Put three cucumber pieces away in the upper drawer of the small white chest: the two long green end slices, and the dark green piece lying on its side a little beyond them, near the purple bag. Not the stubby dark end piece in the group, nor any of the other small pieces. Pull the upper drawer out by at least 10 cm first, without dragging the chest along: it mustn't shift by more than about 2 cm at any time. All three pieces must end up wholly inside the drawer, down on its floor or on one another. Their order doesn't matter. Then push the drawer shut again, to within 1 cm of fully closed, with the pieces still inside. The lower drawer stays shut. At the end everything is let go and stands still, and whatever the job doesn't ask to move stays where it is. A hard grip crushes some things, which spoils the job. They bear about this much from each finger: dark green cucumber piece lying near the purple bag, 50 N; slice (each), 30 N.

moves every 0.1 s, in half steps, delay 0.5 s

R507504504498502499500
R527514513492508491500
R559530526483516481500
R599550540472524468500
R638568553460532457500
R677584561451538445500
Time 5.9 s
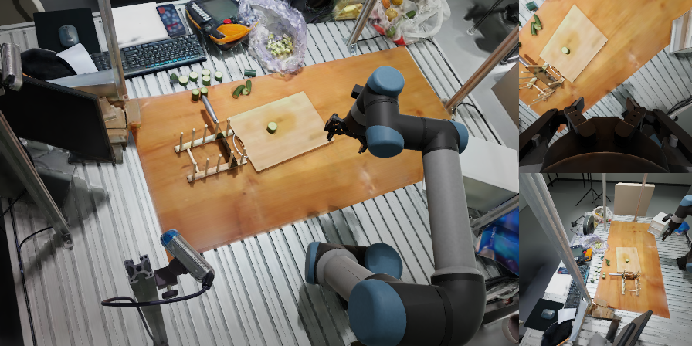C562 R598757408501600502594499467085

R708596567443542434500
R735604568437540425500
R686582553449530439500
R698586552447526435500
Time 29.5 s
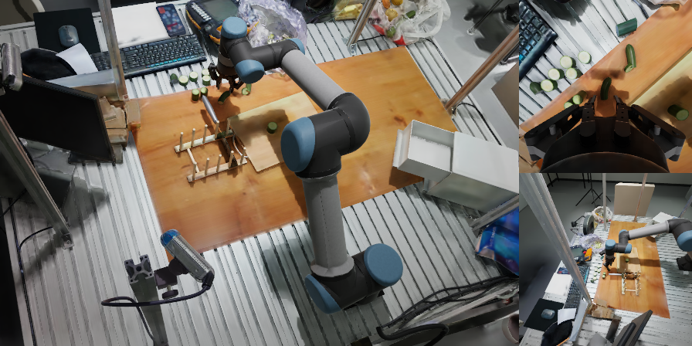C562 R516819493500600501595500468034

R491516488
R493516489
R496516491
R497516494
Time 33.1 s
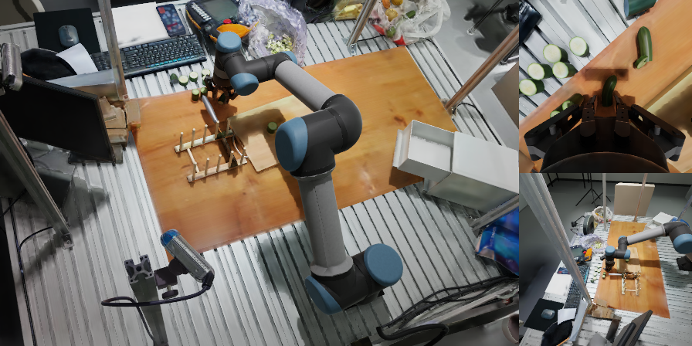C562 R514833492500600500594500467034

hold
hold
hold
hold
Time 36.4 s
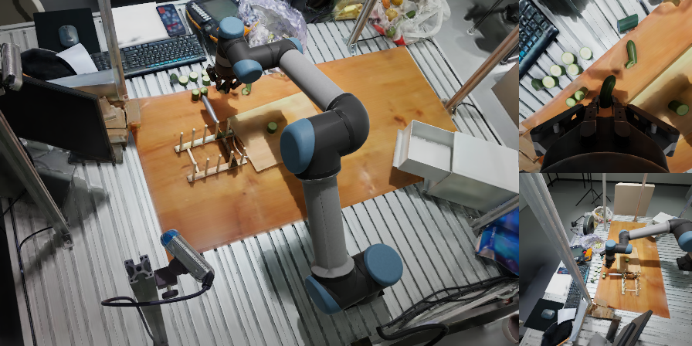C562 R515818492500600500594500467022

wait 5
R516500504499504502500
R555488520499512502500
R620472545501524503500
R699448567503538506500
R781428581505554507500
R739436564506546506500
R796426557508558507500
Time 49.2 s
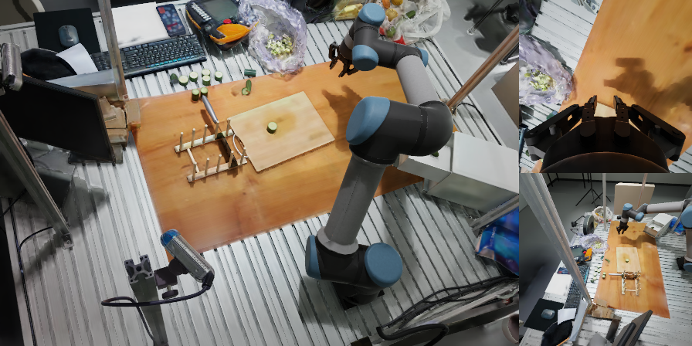C562 R607802513496600508579508439034

R250574478492440493500
R300562479494452494500
R312560472494456494500
R357548472495466497500
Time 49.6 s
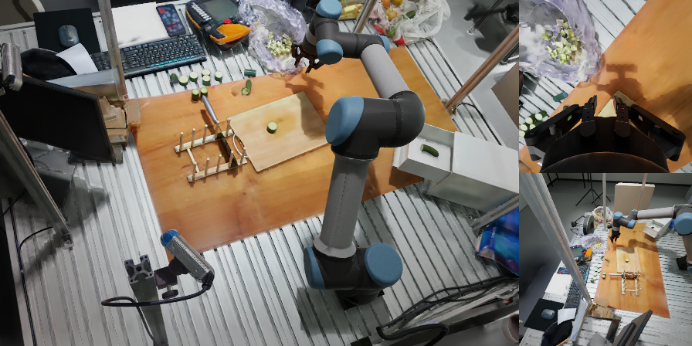C562 R578809517497600504592504461034

R400536478497476498500
R435524484497484498500
R465516489498492499500
R481512494
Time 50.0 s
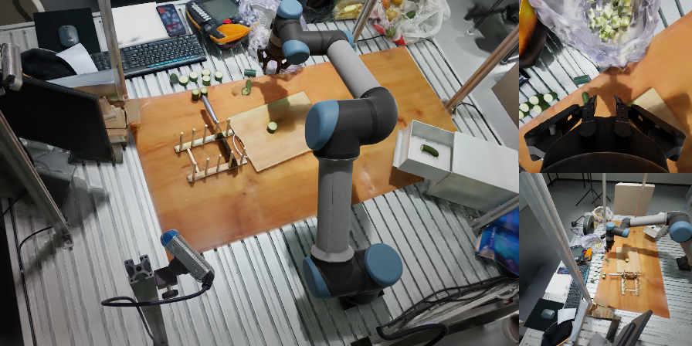C562 R552816515499600502598501482034

R490508494
R493508496
R495506497
R497506498
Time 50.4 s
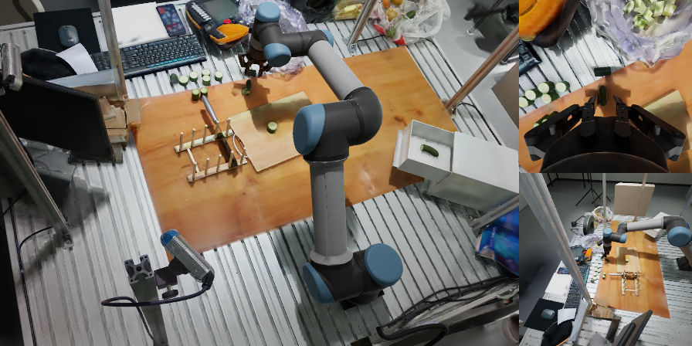C562 R541819513500600500600500491034

hold
hold
hold
hold
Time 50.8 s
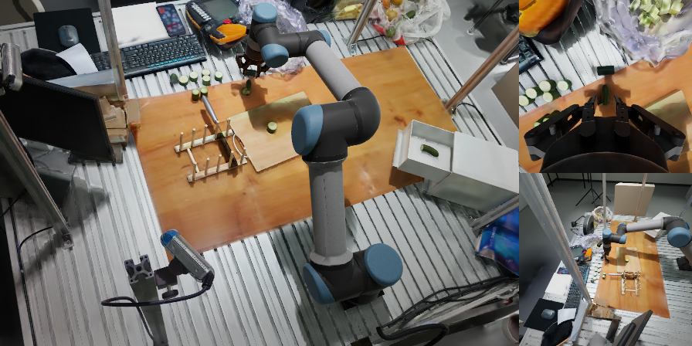C562 R540820513500600500600500492034

hold
R503510499
R503522499
R502534497
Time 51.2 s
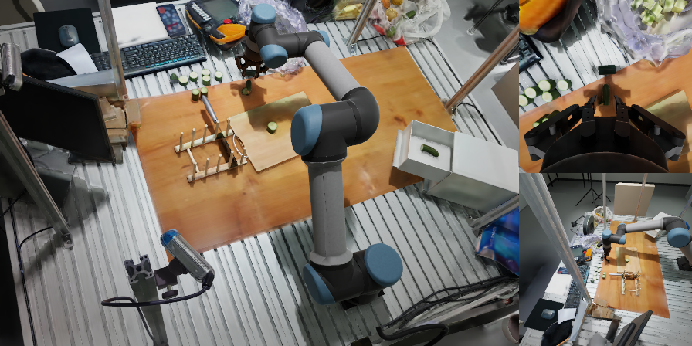C562 R539821513500600500600500492034

R502544497
R503548495
R503544495
R502544497
R502546497
R501548498
R501552498
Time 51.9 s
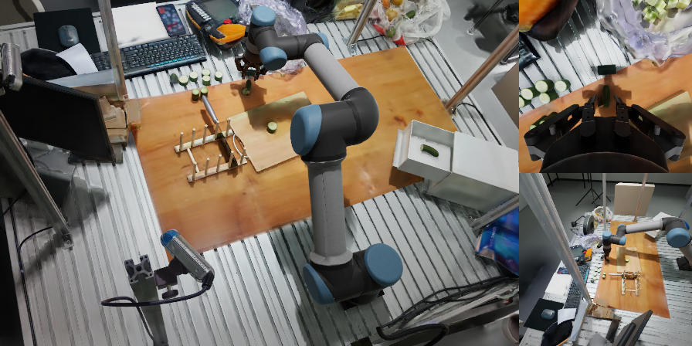C562 R539824512500600500600500492034

R501542498
R501532498
R502522497
R502514497
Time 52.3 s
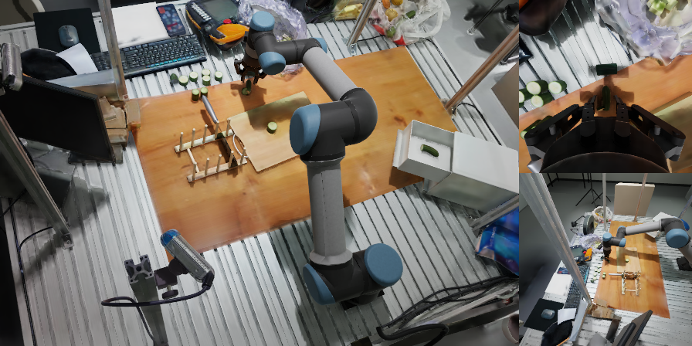C562 R539829512500600500600500492034

R501508498
R503504499500500500487
R502500501500500500487
R502498501500500500487
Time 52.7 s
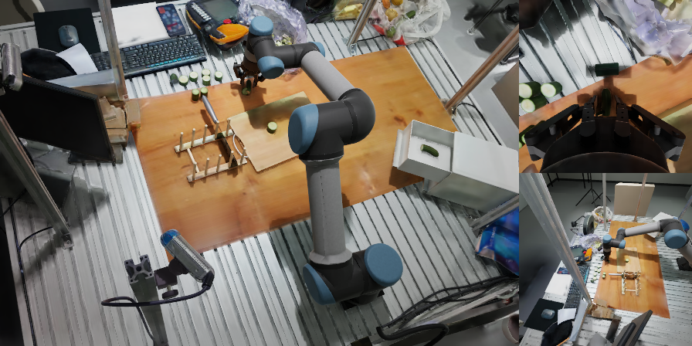C562 R539834512500600500600500492034

R502496501
R502496501
R502496501
hold
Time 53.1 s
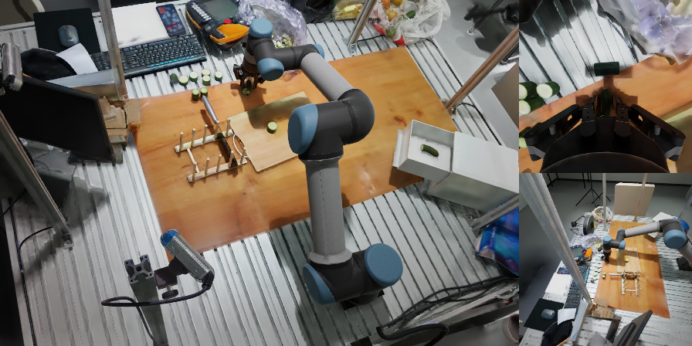C562 R540835512500600500600500492034

hold
R500496500
R499496502
R499496502
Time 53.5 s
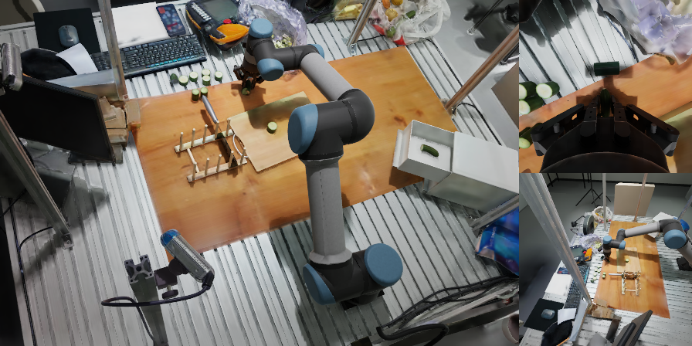C562 R540835512500600500600500492021

R499496502
R499484502
R499472502
R499460502
R499458502
R499454502
R499452502
R499450502
R499448502
R499448502
R499458502
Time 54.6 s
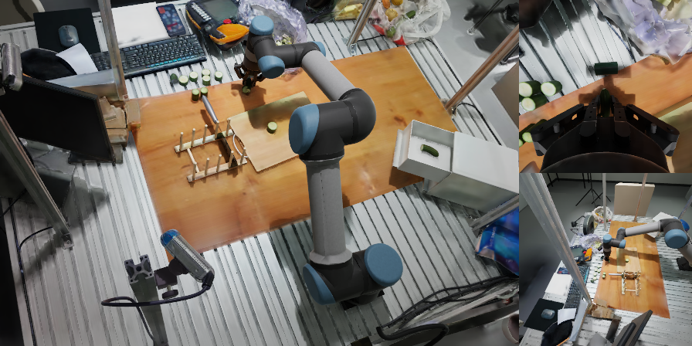C562 R540831512500600500600500492021

R500458500
R500458500
R500458500
R499466502
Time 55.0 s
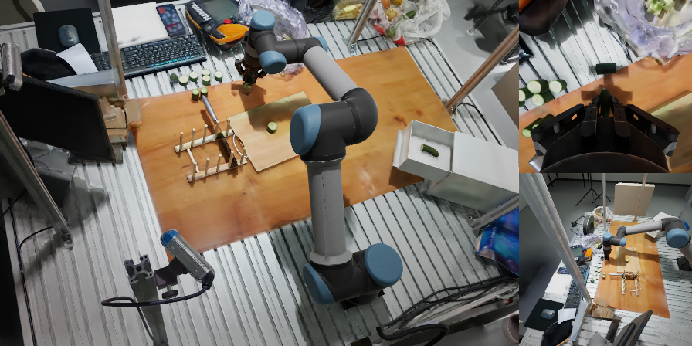C562 R540825512500600500600500492021

R499476502
R499486502
R499492502
R499494502
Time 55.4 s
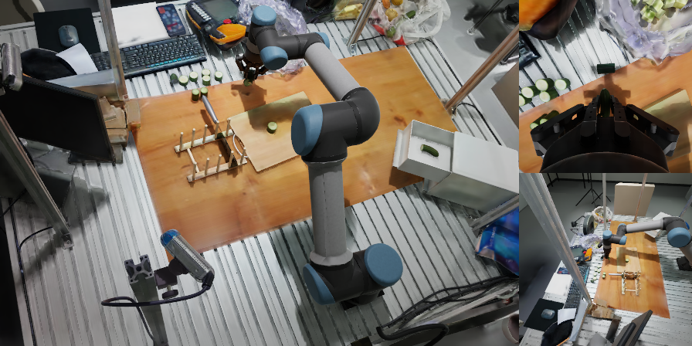C562 R540821512500600500600500492021

R499496502
R499496502
hold
hold
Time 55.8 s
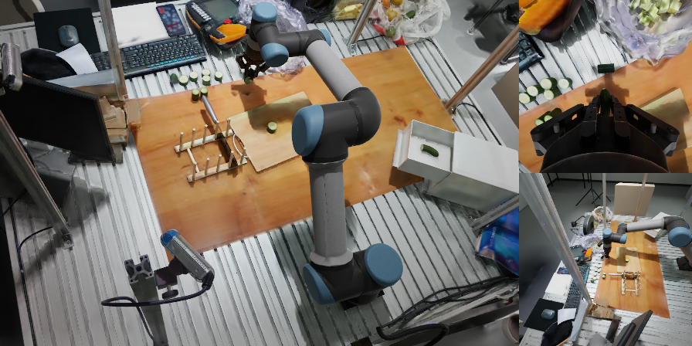C562 R540818512500600500600500492021

hold
hold
hold
R515496502498504499500
R562486508498514499500
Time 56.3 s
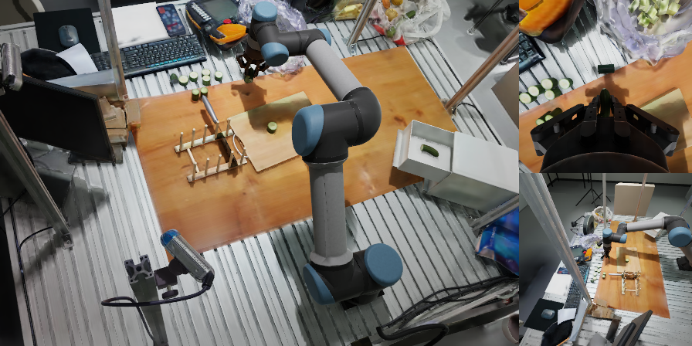C562 R540818512500600500600500492021

R635468514498530496500
R719450516494550494500
R696458512496544495500
R760444500492560493500
R701460494494546494500
R770444474492564493500
R710458474494550494500
R784444445492570493500
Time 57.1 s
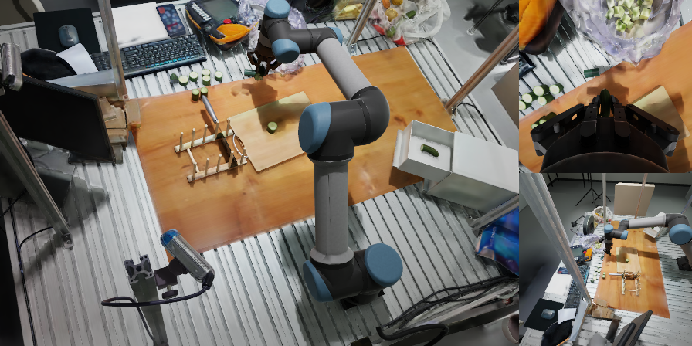C562 R557813514501600499598499479021

R721458450493554496500
R788444413490574494500
R724458425491558495500
R782446379490576494500
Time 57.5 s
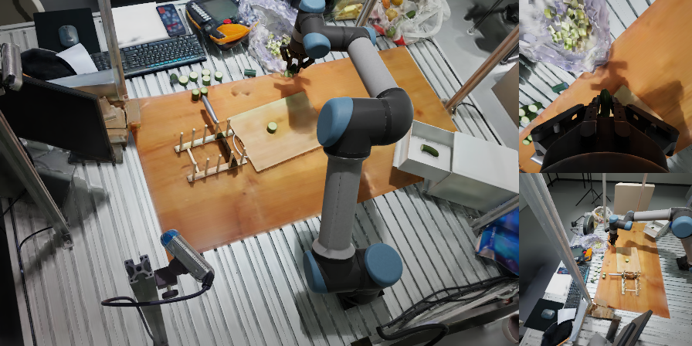C562 R585807514503600496590496458021

R716460399491560495500
R764450351490578494500
R698464378491560495500
R735456328490578494500
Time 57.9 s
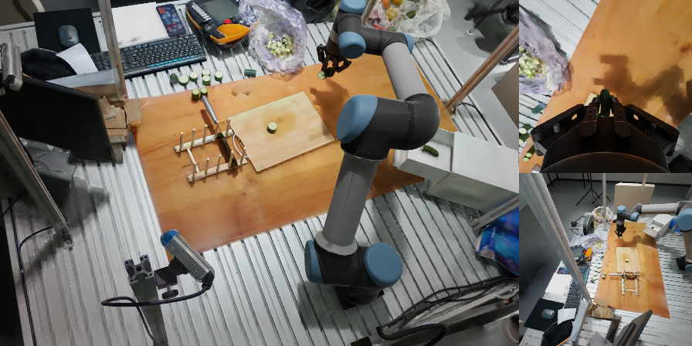C562 R615800507504600492576492436021

R676468360491560495500
R702462313490576494500
R648474352490558497500
R665470311489572496500
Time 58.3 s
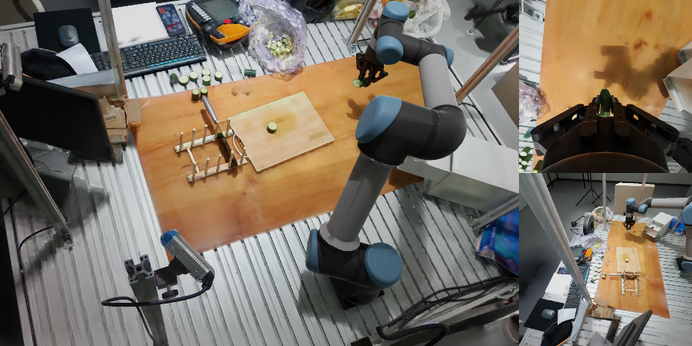C562 R645794493503599488555488417021

R663472282487580495500
R627478319489564496500
R617480306489568496500
R596484313489564496500
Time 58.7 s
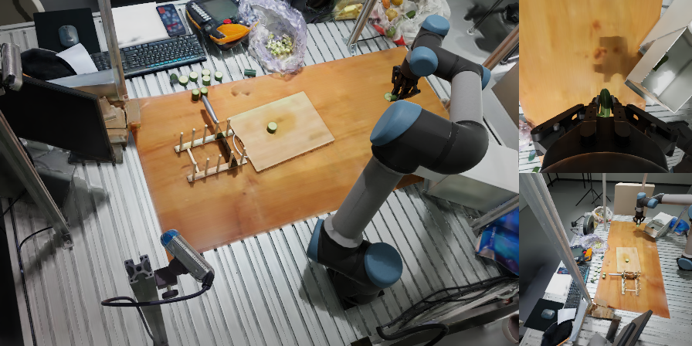C562 R669788475502599484529484406021

R580488327489560499500
R559492359491548500500
R537498402494532499500
R520502440496520500500
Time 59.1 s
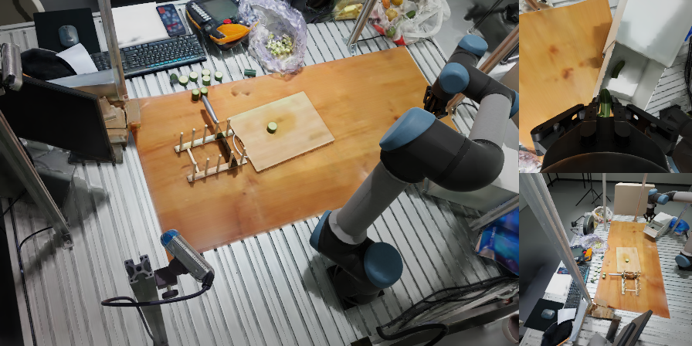C562 R687785453498598480501480402021

R509504468497510501500
R503506483
R499506490
R498506495
